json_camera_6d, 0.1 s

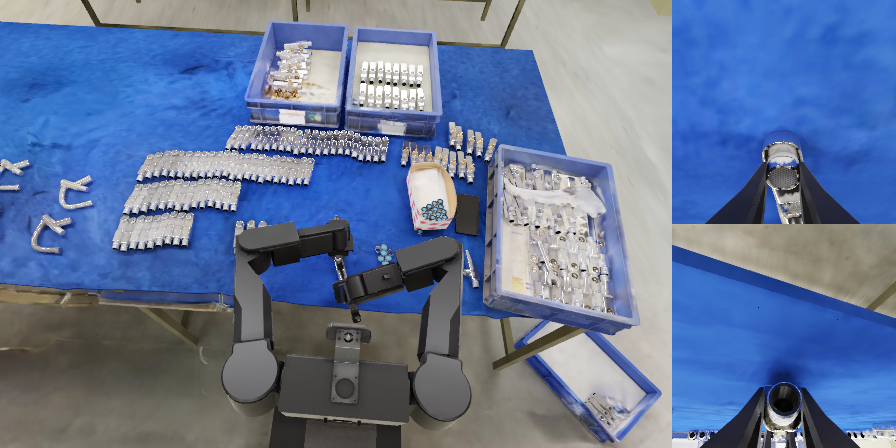R 32 215 1273, -14 4 99, -97 21 -15, 26. L 8 115 1319, 1 60 80, 100 -3 2, 22. Camera 1220, 1 -52 -86
{"right": {"position": [0.032, 0.215, 1.273], "rotation": [0.218, 0.976, -0.011, -0.965, 0.214, -0.151], "gripper": 0.026}, "left": {"position": [0.008, 0.115, 1.319], "rotation": [-0.036, -0.802, 0.596, 0.999, -0.033, 0.016], "gripper": 0.022}}

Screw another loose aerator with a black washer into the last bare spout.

{"right": {"position": [0.033, 0.213, 1.273], "rotation": [0.215, 0.977, -0.005, -0.966, 0.212, -0.147], "gripper": 0.018}, "left": {"position": [0.008, 0.116, 1.319], "rotation": [0.016, -0.803, 0.596, 1.000, 0.010, -0.012], "gripper": 0.017}}
